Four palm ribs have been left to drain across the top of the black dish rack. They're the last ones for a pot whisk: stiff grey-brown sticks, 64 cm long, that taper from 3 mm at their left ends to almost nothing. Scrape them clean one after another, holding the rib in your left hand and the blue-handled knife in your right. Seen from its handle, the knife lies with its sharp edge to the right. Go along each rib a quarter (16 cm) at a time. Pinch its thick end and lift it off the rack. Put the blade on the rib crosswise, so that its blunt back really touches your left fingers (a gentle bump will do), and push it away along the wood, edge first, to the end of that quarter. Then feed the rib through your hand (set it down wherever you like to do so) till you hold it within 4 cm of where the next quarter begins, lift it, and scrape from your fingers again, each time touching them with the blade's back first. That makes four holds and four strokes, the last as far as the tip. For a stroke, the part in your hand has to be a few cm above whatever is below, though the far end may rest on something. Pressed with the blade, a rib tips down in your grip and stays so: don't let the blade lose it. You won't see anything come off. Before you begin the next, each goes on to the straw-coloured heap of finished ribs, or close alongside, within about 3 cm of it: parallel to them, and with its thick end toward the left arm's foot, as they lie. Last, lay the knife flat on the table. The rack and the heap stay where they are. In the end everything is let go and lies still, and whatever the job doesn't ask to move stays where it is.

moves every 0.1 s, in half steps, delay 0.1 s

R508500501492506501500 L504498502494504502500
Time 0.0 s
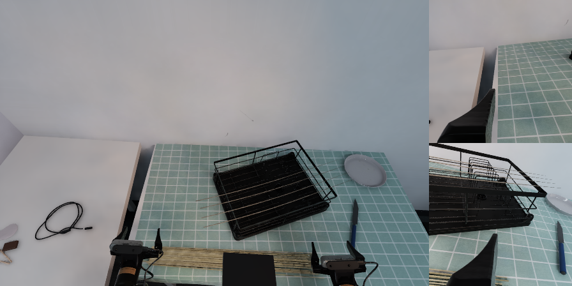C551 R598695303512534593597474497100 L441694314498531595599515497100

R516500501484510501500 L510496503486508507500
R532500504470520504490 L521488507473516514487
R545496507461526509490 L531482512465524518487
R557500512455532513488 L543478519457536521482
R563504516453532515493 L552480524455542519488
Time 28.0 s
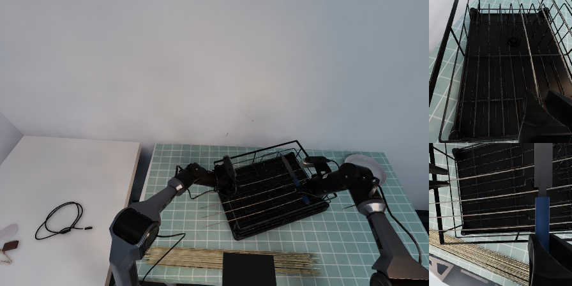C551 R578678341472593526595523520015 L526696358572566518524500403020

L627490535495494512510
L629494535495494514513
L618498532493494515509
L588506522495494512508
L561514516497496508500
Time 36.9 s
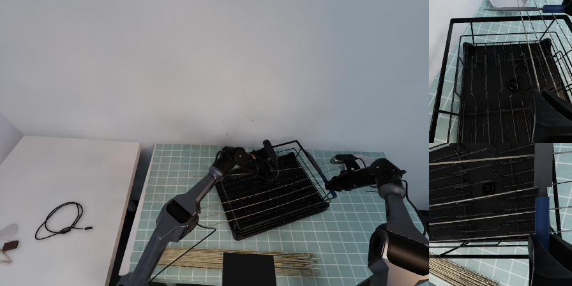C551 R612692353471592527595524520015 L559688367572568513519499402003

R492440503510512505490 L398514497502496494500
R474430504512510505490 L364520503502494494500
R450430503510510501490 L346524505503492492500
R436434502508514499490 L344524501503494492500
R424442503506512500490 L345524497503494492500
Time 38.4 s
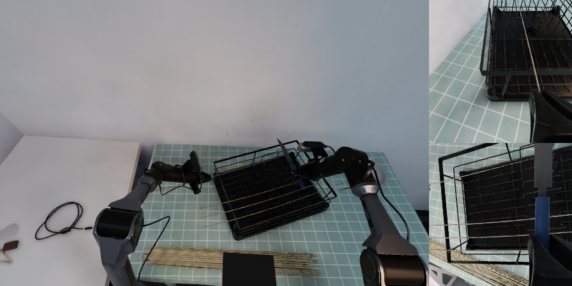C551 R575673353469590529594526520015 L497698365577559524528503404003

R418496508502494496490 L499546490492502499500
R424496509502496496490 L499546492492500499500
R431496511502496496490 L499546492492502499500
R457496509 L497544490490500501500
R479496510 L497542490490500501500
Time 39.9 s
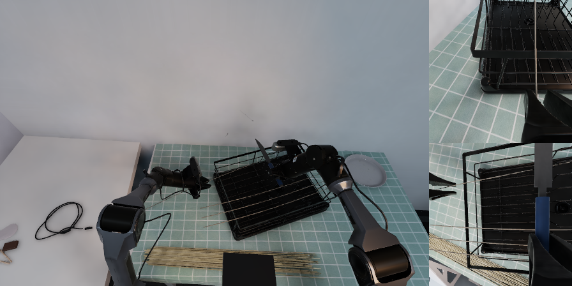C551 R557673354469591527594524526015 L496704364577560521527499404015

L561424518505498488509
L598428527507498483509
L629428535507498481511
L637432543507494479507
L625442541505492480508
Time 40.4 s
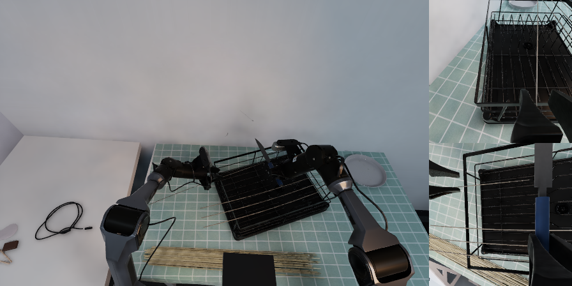C551 R557673354469591527594524526015 L507693368581555523527501404027

L613448536505492480505
L586468528503494484500
L566484522501494490500
L549504517500496494500
L541514515500496494500
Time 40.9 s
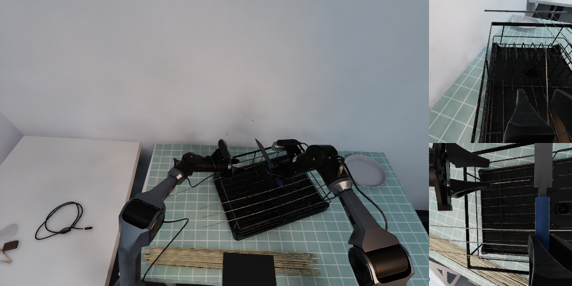C551 R557673354469591527594524526015 L527688374584546527530501405034

L529506510500496494495
L519496507502498496495
L512486503504498496494
L510482503504500496494
L510482501504500496494
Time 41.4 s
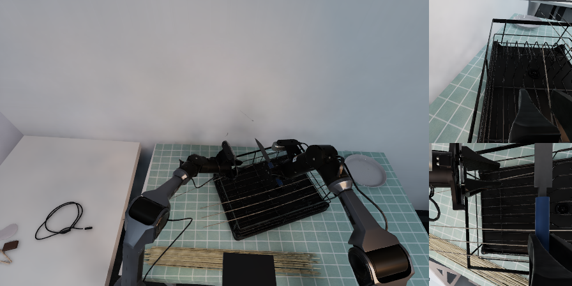C551 R557673354469591527594524526015 L531692376584546528531499405027

L510484501502500496494
L510486499502500498495
L506490500
L502494500
hold
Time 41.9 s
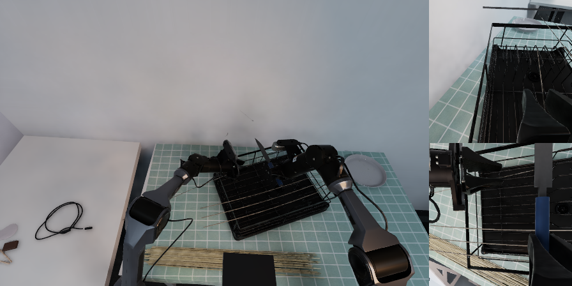C551 R557673354469591527594524526015 L533690376585545528531500405020

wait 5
L483506493498502502500
L469514484498504506500
L452524475497506510500
L440532470497508514500
L442532472497508512500
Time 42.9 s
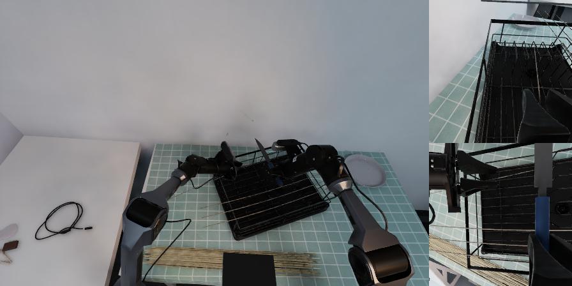C551 R557673354469591527594524526015 L529691374584547527531499405020

L446530476497508510500
L454526479498506506500
L459522481498506504500
L471516484
L483508489
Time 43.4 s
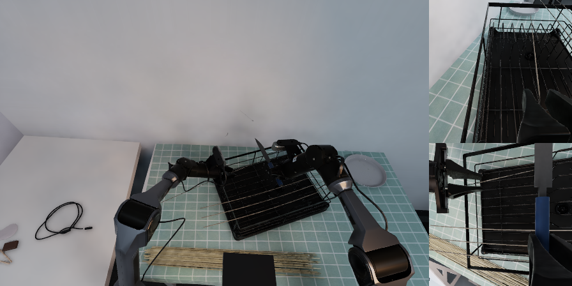C551 R557673354469591527594524526015 L520695370582552524528500404020

L491506493
L493504492
L493504492
L493504492
L496504494
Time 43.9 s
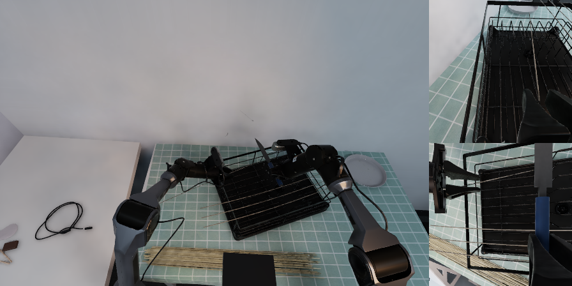C551 R557673354469591527594524526015 L519696370582552523527500404020

L498502496
hold
hold
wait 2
L500500502500500500495
L500500502500500500495
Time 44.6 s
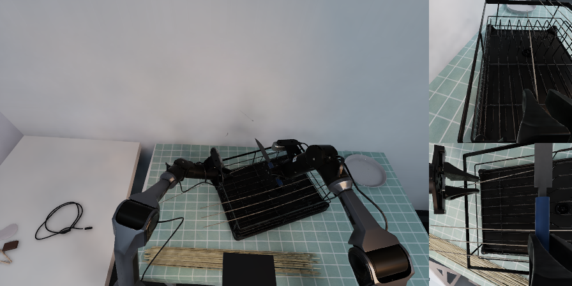C551 R557673354469591527594524526015 L518696369582552522526500404018

L500500500500500500494
L500500500500500500495
L500500500500500500495
L500500500500500500495
L500500500500500500495
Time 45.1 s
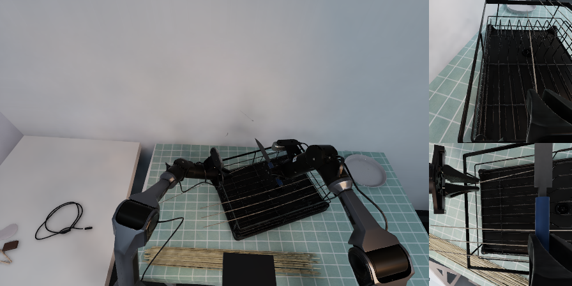C551 R557673354469591527594524526015 L518696369582552522526500404007

L500500500500500500495
hold
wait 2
L500500500500500500507
L519492507
L539484511
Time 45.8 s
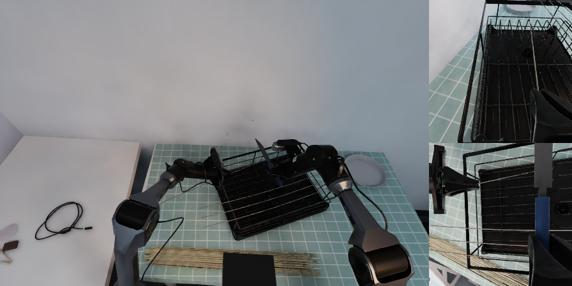C551 R557673354469591527594524526015 L518696369582552522526500404002

L551476516
L559482514498500506500
L551484514493498521500
L543484515490498533500
R481514493498500498490 L535484514489496537500
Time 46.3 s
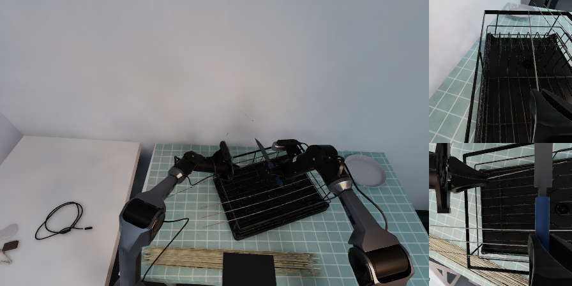C551 R557673354469591527594524526015 L527689372581555522526500403002

R463526487 L531486508489498537500
R449538482496500496490 L518500503492498527500
R446544480494500496490 L510508499495498516500
R467532486494500496490 L504514500499498508500
R485520493 L506512502
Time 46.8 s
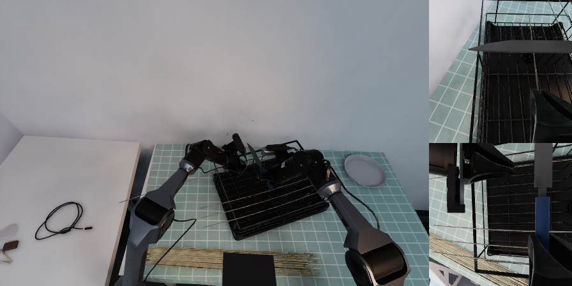C551 R549677352470592526594523526015 L531686373569570518526499403002

R498510496 L508508501
R504508498 L508508501
R504506498 L506506502
R504506498 L504502504
R504506498 L502498504
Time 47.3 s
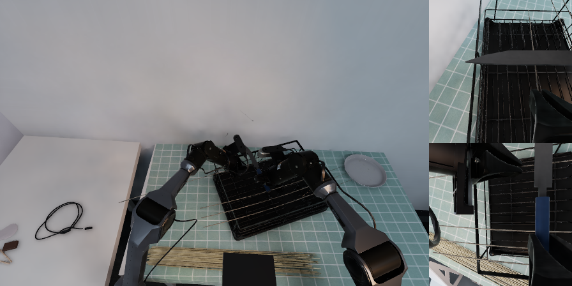C551 R547678351471592525594522526015 L532687373568571518526499403002

R502506498 L500498504
R502504498
hold
hold
hold
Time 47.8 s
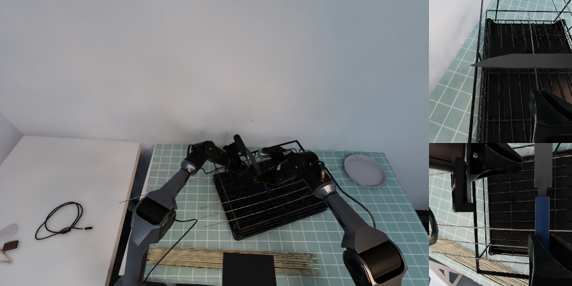C551 R547679351471593524594522526015 L532687373568571518526500404002

hold
R496520500
R492542501
R486542499
R480528497
R470512494
R463510489
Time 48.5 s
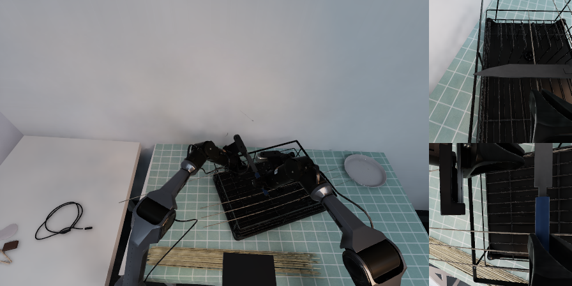C551 R546685351471593525594522526015 L532688373568571518526500404002

R473508490
R486506495
R510506503
R527506508
R541506513
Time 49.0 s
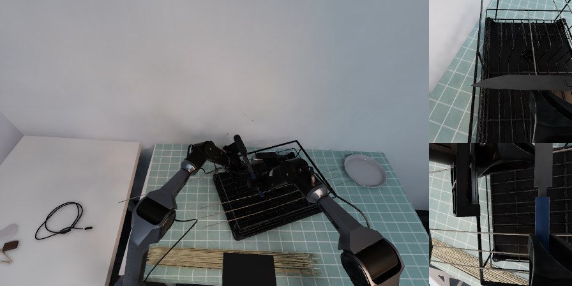C551 R543685350472593525594522525015 L532688373568571518526500404002

R555506518
R563506518
R567508515
R569510513
R569514511
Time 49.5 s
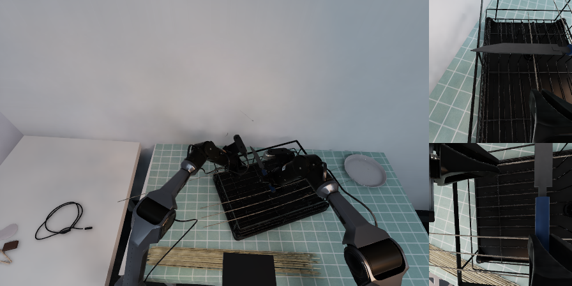C551 R555685355472592527594521526015 L532688373568571518526500404002

R569516511
R567520511
R567522511
R567524511496498504490
R561522512
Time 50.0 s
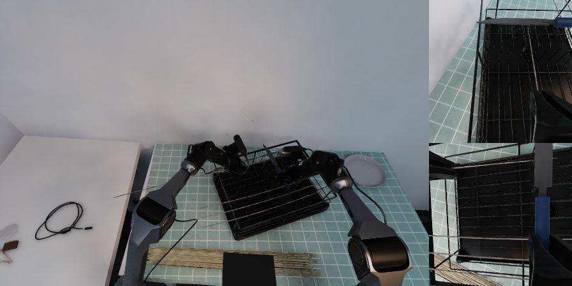C551 R570688360472592527594521526015 L532688373568571518526500404002

R555522510
R532514506
R512506499
R500498496
R496496496
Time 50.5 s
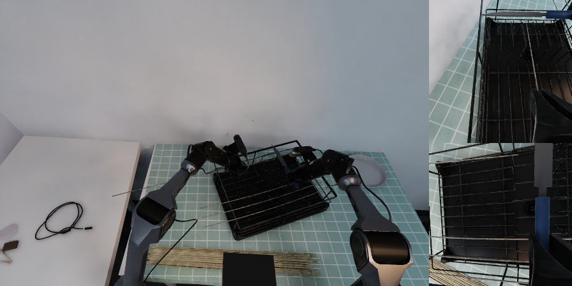C551 R579691362472592526594522525015 L532688373568571518526499404002

R496496496
R496496496
R498496496
R498498500
R500498500
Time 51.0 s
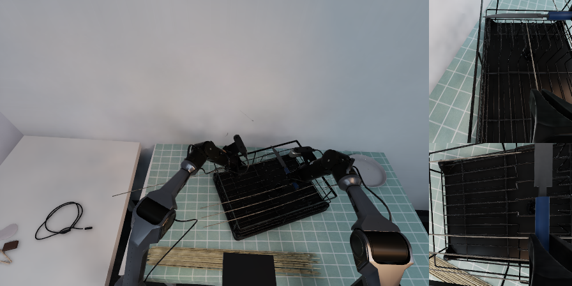C551 R578691361470592525594523526015 L532688373568571518526499404002

hold
hold
L500498472500504500509
L498496444500506500500
L501496396498510502500
L504496361498514502500
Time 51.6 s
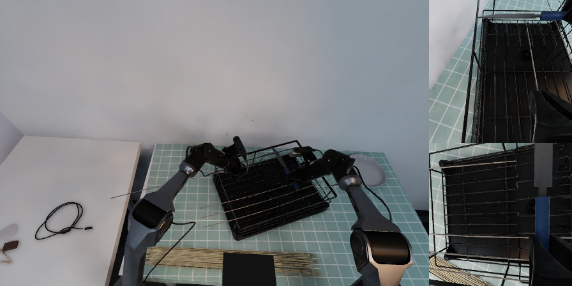C551 R578691361470592525594523526015 L531686368568571518525500403002

L519500344500516504500
L533502341502518506500
L555508344505516508500
L570516349507514510500
L580520352509514509500
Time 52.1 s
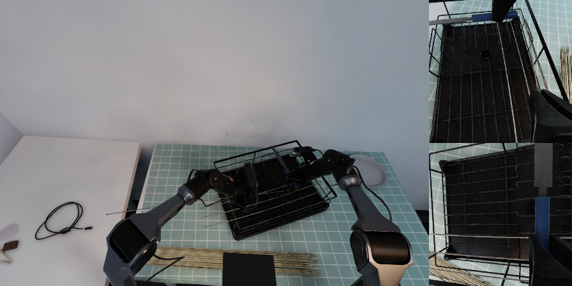C551 R578691361470592525594523526015 L539684337569572511513502401002

L582522356509514511500
L584522356511512511500
L584522358511512511500
L581534374511512509500
L577548392511512509500
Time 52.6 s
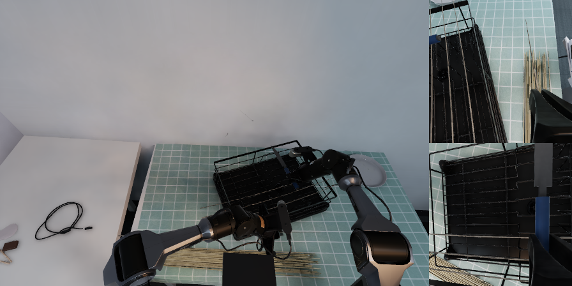C551 R578691361470592525594523526015 L557685305566575508502510400002

L559570428507506514500
L545584453503500518500
L533602480499498520500
L528616492500498522500
L516616499499498520500
